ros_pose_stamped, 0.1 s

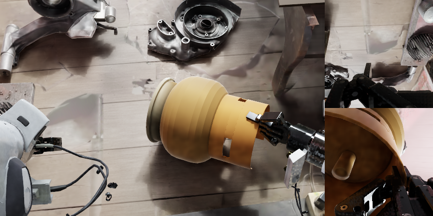R 470 -263 137, 65 75 -15, 8 13 99, 10. L 350 278 307, 46 0 -89, 2 100 1, 87. Camera -117 42 1144, 54 -6 -84, -10 -99 0
right_pose: {position: {x: 0.4704, y: -0.2626, z: 0.1371}, orientation: {x: 0.255, y: 0.715, z: 0.607, w: 0.236}}
right_gripper: {position: 0.0099}
left_pose: {position: {x: 0.3497, y: 0.2781, z: 0.3071}, orientation: {x: 0.012, y: 0.971, z: 0.000, w: 0.239}}
left_gripper: {position: 0.0871}

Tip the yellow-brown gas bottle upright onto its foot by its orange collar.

right_pose: {position: {x: 0.4779, y: -0.2483, z: 0.1547}, orientation: {x: 0.258, y: 0.734, z: 0.584, w: 0.232}}
right_gripper: {position: 0.0003}
left_gripper: {position: 0.0878}
